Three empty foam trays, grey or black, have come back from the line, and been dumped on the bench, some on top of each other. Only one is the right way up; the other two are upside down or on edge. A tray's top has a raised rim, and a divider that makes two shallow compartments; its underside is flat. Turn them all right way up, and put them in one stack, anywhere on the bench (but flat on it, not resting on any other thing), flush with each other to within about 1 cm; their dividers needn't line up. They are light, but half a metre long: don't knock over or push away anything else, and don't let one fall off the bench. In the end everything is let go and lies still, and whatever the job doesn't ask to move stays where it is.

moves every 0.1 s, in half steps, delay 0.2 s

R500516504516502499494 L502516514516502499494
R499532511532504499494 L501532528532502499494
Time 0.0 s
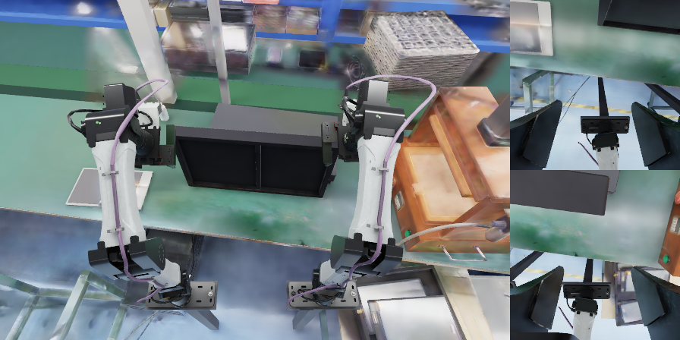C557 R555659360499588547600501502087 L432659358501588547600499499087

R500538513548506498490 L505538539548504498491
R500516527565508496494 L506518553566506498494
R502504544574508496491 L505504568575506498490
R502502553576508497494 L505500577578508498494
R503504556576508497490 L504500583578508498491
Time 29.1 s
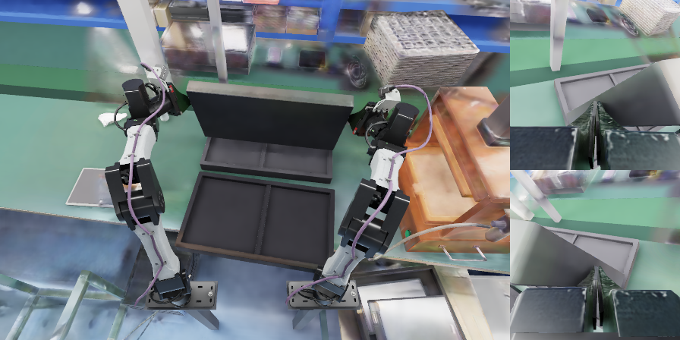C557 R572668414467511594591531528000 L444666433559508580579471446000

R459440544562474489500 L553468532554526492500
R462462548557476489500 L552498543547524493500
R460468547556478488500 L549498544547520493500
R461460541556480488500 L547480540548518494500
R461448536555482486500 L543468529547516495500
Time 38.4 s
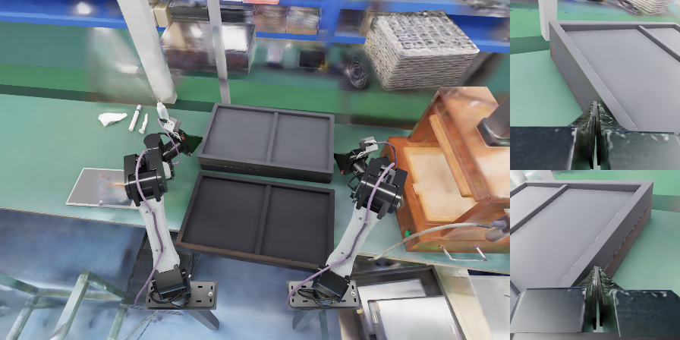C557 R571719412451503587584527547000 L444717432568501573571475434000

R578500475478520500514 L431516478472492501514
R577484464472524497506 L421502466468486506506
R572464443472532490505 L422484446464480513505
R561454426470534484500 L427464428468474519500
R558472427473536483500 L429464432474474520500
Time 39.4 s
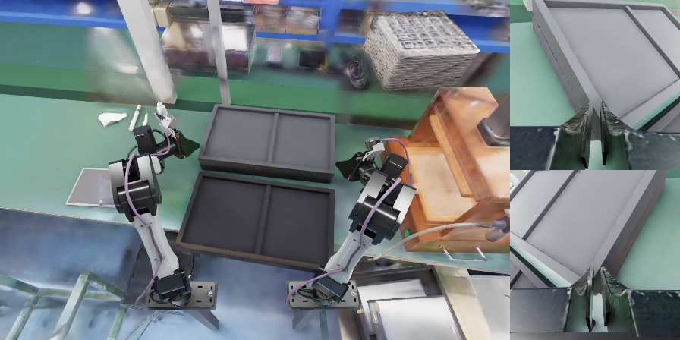C557 R569710393453524585585539536009 L443710415568524569572463442010

R556518414466542474507 L424512420475464530506
R548520394462544473500 L427516401470462532500
R550516416469540473500 L428512422476468528500
R548526412467538472507 L429518420477468531508
R543540405463538472507 L432532409474468534508
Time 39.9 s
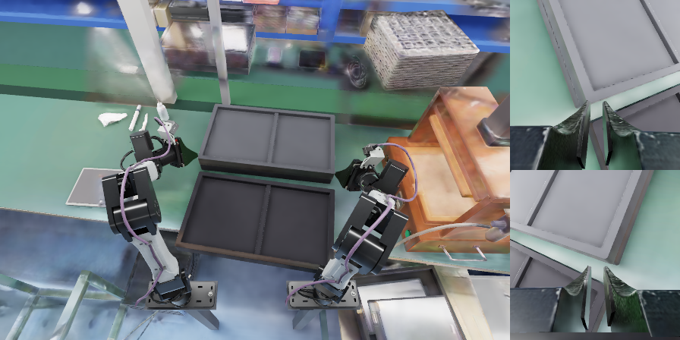C557 R567706382462536585590537524015 L442707404560536571580465451015

R533544389459538470505 L438540389468466535505
R540534410467534472500 L440530412474472532500
R535540410466532469509 L441534413476474533508
R530552403462532469508 L446546404474474536508
R520556388458530467505 L453556386469474538505
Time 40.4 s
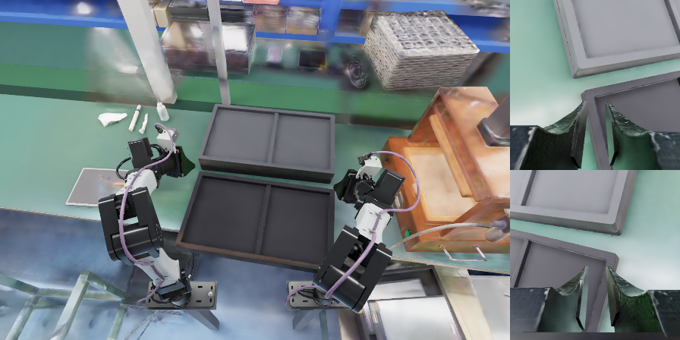C557 R565707369475550583595531510026 L440706391548549573588472461026

R526544407466528469500 L454542406475478535500
R528546406465528468509 L453540408477478535509
R525552400461528466509 L452548401473476538509
R519554390459528465506 L455554387471476539505
R526546403465528468500 L453544404474478536500
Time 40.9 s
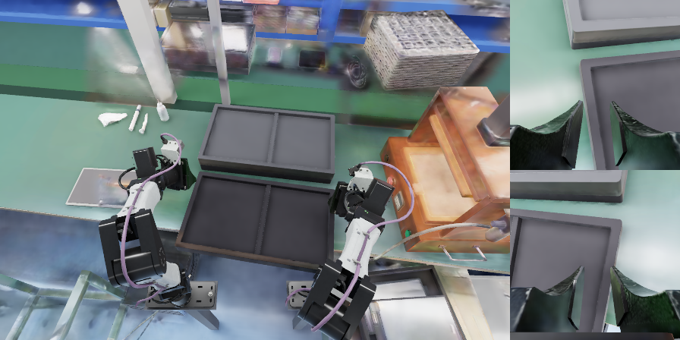C557 R559711355484562577597523501038 L442711377537562569593479469039

R532546408466530471509 L449542412475478535508
R535544415465530473508 L448542419476478533509
R535542419466528474505 L450544418475480530506
R538536427471528474500 L451538425478480529500
R539534433474528475500 L450534431480480526500
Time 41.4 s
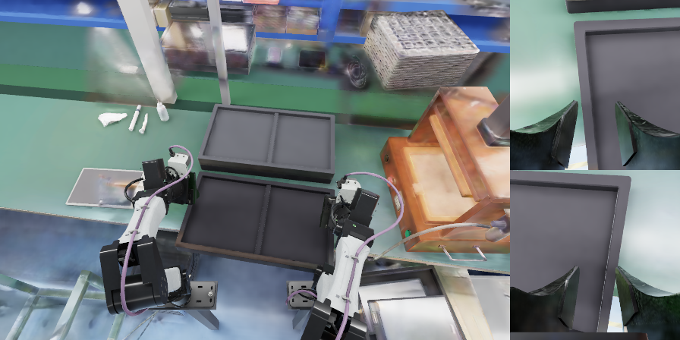C557 R554715344492571570599514497047 L443714366527571565596487474047

R540530440476528476500 L451534438481482524500
R542526445478526477500 L450532440482482522500
R545526449479526476500 L453530444484482523500
R545524449481524476500 L453530444484482521500
R544524451481524476500 L454528445484482521500
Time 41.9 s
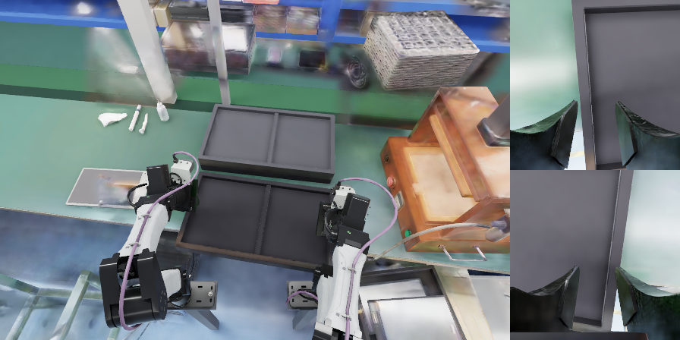C557 R552717339496576565599511493047 L443716361522574563597492476047

R546520454482524477500 L452528450485482519500
R547520461484522478500 L451526455484482519500
R550518465487522477500 L451524459486484518500
R550516469489520478500 L452524462487484516500
R549514471489520478500 L453522464487484516500
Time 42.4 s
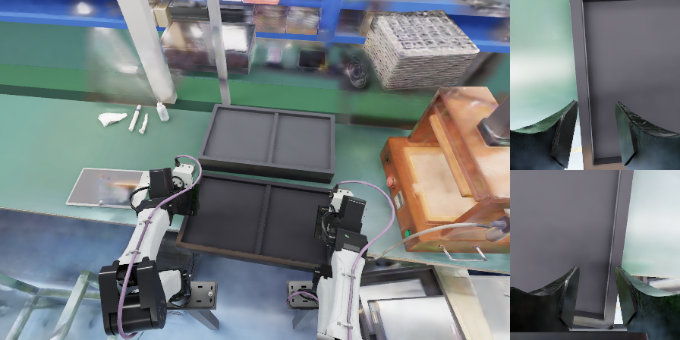C557 R552718336498577563599510491047 L443717358520576562597494476047

R549514471489520478500 L453522464487484516500
R544512476490518481500 L459518470490488515500
R540510480491514482500 L466514478492490512500
R531506487494510486500 L477508488495494509500
R522502493497506489500 L487504495
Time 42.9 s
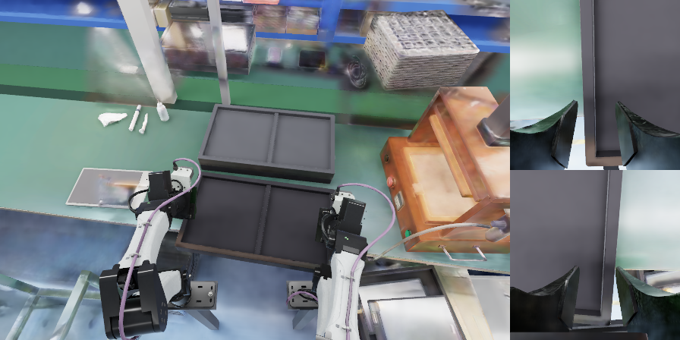C557 R554719334504579561599506486047 L440719355514579560598497481047

R513500496499502493500 L496500500
R507498499
hold
hold
hold
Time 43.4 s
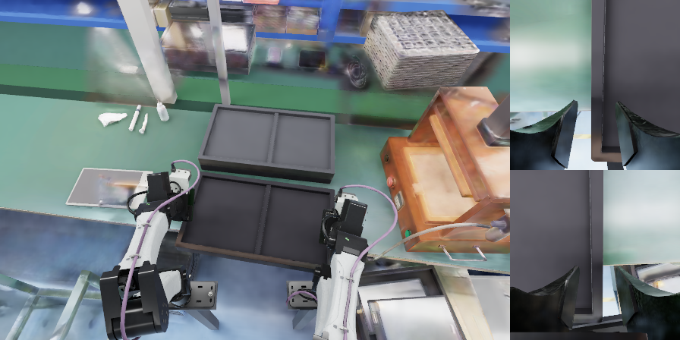C557 R557720333510580559598500483047 L438720353510581558599500483047

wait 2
R498512504 L502510501
R498522504 L502522501
R498520504 L501522503
R502514513505500498495 L499518511504500500494
R503508520508500497495 L500514518506500501494
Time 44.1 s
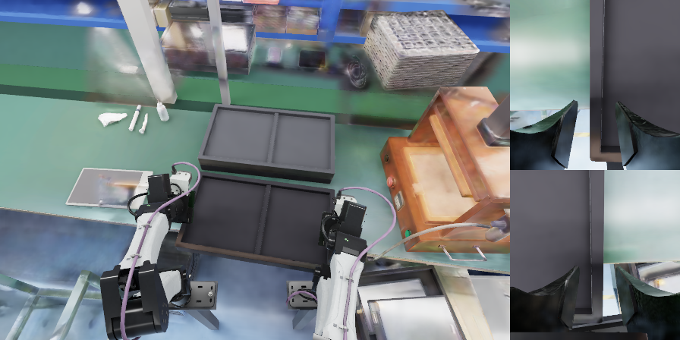C557 R557723331510582557599500483047 L438722351510582557599499483047

R503510520508500497500 L500518518506500501500
R503506520508500497500 L499516515
R503504520508500497500 L499514515506500501500
R503506520507500499500 L499512515507500499500
R503510520507500499500 L499516515
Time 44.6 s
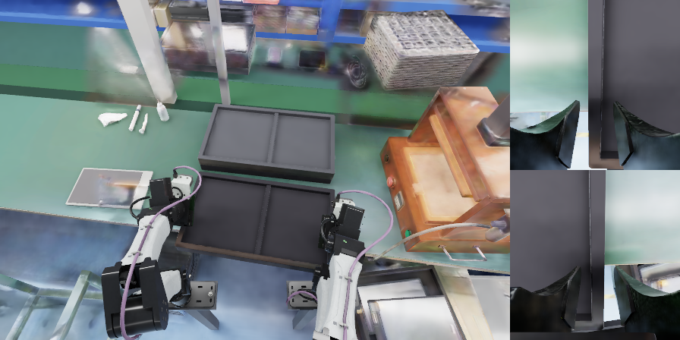C557 R557726331510582556599500483042 L438725351510582557599499483042

R502512517507500499500 L500518513
R502506517 L501512516
R501500516505498498460 L501506516504500500460
R501500516505498498460 L500500518504500500460
R503500515505500498475 L499500515504498500477
